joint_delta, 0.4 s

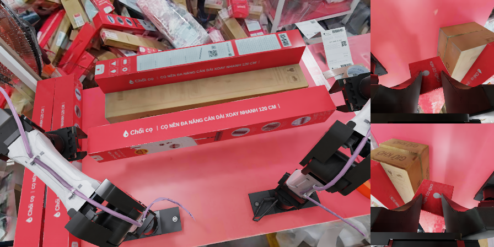R joints -53 84 87 -82 -16 39, 206 -379 234, 34 1 -94, -94 1 -34, 40. L joints 44 78 82 -81 15 -47, 214 335 233, 34 -2 -94, 94 -1 34, 38. Camera -109 30 853, 47 2 -88, -16 -98 -10

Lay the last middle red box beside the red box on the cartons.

R675702818394420677499 L293738843406587327499
